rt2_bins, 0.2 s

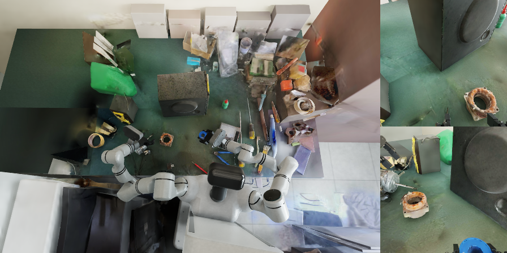R 321 104 92, 32 70 -64, 91 -41 0, 48. L 236 408 153, 52 -24 -82, -40 -92 1, 64. Camera -19 109 1403, 28 6 -96, 17 -98 -1

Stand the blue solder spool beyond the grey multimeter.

0 134 123 130 127 129 123 127 128 128 128 128 128 128 0
